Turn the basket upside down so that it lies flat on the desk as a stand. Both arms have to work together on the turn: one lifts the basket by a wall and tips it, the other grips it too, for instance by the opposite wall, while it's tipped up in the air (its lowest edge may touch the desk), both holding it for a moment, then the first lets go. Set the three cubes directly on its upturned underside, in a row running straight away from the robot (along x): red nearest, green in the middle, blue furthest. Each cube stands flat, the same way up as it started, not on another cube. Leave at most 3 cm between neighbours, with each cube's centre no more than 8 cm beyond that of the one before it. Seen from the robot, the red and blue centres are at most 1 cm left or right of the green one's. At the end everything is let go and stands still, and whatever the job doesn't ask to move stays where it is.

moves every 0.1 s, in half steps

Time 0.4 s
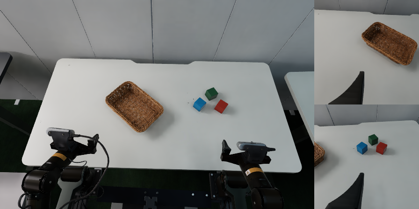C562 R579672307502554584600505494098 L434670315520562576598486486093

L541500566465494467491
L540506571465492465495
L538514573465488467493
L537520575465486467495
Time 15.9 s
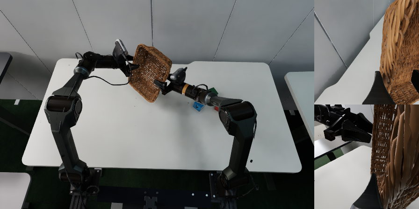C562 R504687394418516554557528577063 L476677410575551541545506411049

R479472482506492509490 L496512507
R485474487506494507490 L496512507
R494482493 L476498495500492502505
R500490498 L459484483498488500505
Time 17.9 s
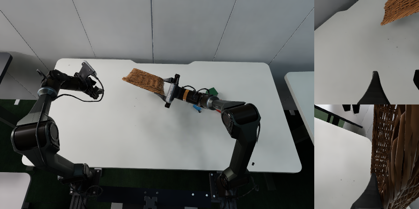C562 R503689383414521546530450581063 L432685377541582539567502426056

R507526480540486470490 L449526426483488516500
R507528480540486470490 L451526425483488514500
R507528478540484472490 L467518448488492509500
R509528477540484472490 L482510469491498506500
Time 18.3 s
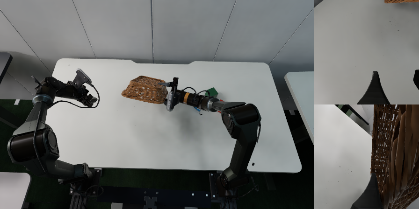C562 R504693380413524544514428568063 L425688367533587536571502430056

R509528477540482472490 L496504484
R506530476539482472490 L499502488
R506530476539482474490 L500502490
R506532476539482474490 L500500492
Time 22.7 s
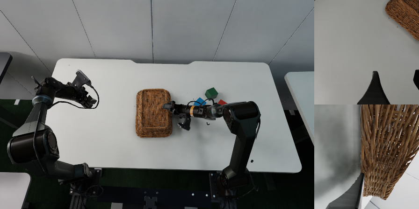C562 R519723369426557536438422496097 L424688366532588534571501429056

R511524487492500494500
R510522491493500496500
R509518494495502495500
R507516496495502495500
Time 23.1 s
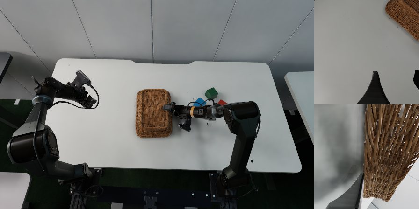C562 R519724367427559535437423497097 L424688366532588534571501429056

R505514497
R502508500
hold
hold
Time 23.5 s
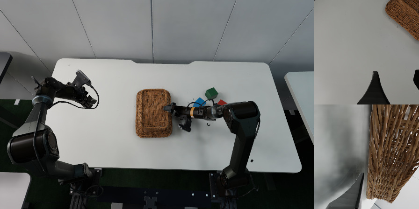C562 R520725367428560535436423499097 L424688366532588534571501429056

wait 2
R508472498500508502500
R517446492500514502500
R529414493500526502500
R537394499499536504500
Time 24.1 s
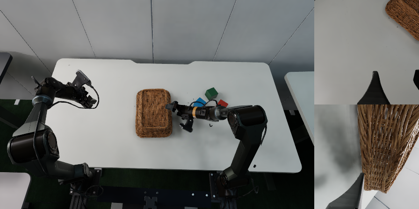C562 R523717366431560540436423504097 L424688366532588534571501429056

R536418522495544505500
R535450541490550509500
R533478550488550511500
R532486554489550513500
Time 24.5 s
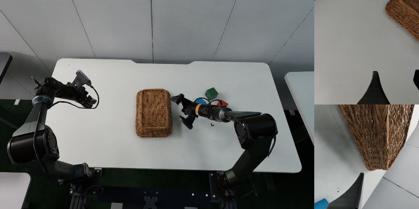C562 R529711370441561552441423523097 L424688366532588534571501429056

R530484555489550515500
R527486553487550515500
R528490547485548516500
R526494541483548516500
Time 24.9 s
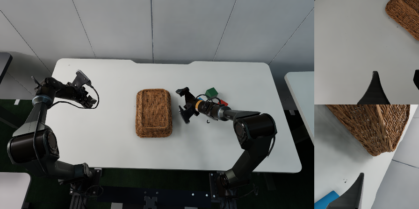C562 R535710379454562563457422546097 L424688366532588534571501429056

R527498535483546516500
R524502529482546519500
R522502523482546521500
R519504520480546521500
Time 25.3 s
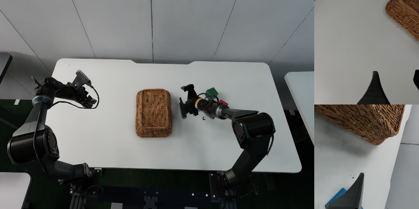C562 R540711383466566567478425563097 L424688366532588534571501429056

R516504517478544522496
R513506513478542522500
R508508506477540524500
R502510501477540526500
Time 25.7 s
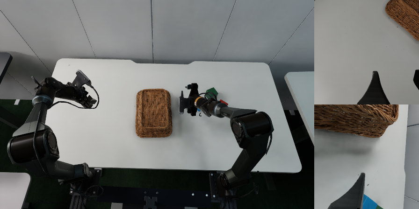C562 R542714384474572565502433575094 L424688366532588534571501429056

R498508499476540527500
R498508499476540527500
R497506497477540526500
R497508497477540524500
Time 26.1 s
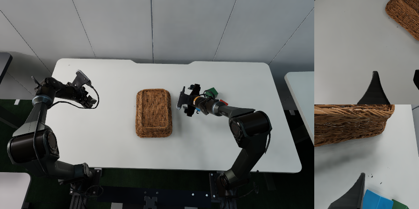C562 R543716383479577560528446580094 L424688366532588534571501429056

R497506497479540524500
R497506495479542524500
R497506495480544521500
R497506495480544521500
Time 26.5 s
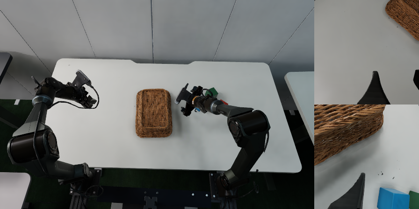C562 R544718381483583554553462575094 L424688366532588534571501429056

R499504496482544519495
R501502496483542516495
R501500496483544516500
R501500496485544516500
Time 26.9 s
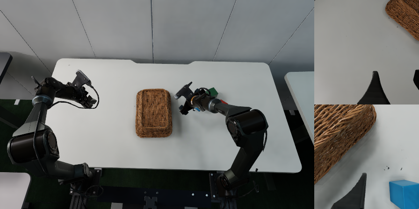C562 R545720379489587548574475562090 L424688366532588534571501429056

R503500497487544513500
R505500497487546513500
R507498496489546513500
R507498496490548511500
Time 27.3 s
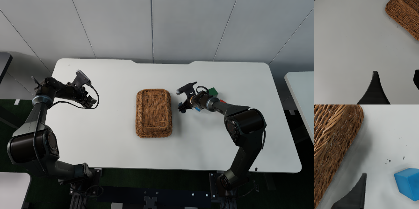C562 R547721378495590543590485541090 L424688366532588534571501429056

R508496498492548510500
R508494498494548510500
R510494498494548508500
R510494498496548507500
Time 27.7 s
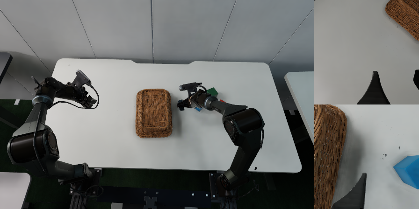C562 R549721377502592539599491514090 L424688366532588534571501429056

R510492500498548507495
R512490499498548507495
R512490499499548506500
R512488499501548504500
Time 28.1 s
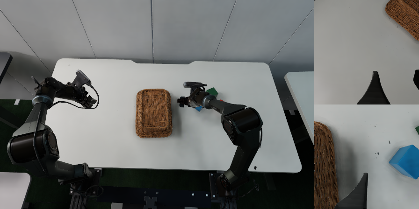C562 R551720376510593536599495486086 L424688366532588534571501429056

R512488499503550503500
R515488501503550503500
R515486501505550503500
R515486501506548501500
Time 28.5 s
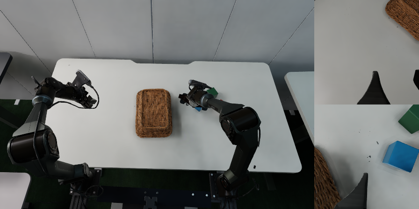C562 R553719376518592534590498457086 L424688366532588534571501429056

R510488500504532501500
R511486502506532501500
R511484502508536500500
R511484502508538500500
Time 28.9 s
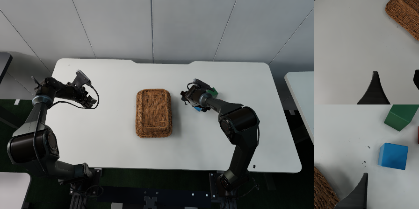C562 R556718376524592532579500439086 L424688366532588534571501429056

R511486502508534498500
R507490502504518499500
R502492501501508498500
R499492502
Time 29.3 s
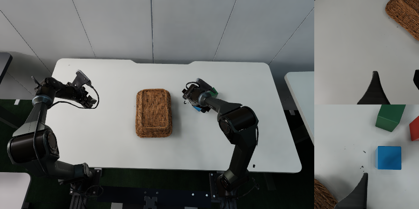C562 R557717375528591531571502430086 L424688366532588534571501429056

R499494502
R497494503
R497494503
R499494502
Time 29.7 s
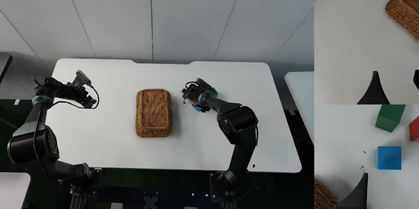C562 R557717376528591531571501430086 L424688366532588534571501429056

hold
hold
hold
R508520508
R518540514
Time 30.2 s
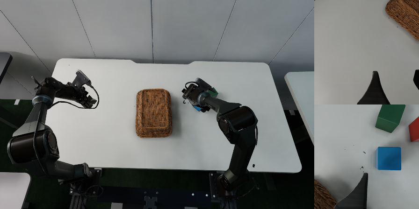C562 R557717376530591530572500430086 L424688366532588534571501429056

R524558521
R528568524
R528568522
R525562519
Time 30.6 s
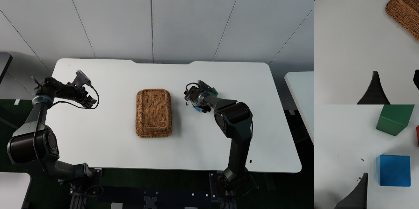C562 R561726379530590530572499431086 L424688366532588534571501429056

R518550514
R513540511
R508526506
R503516503
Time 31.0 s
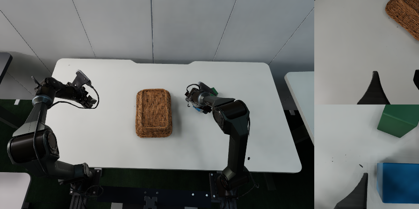C562 R564733381530590530572499431086 L424688366532588534571501429056

R500508502503500503460
R500506500503500503460
R502506500501502504464
R501506498501502504483
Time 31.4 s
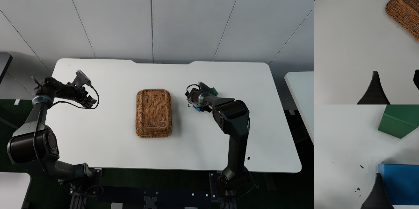C562 R564733382530590531572500431049 L424688366532588534571501429056

R501506498500502502487
R500506498500502502487
R500504498499500502487
R500474498
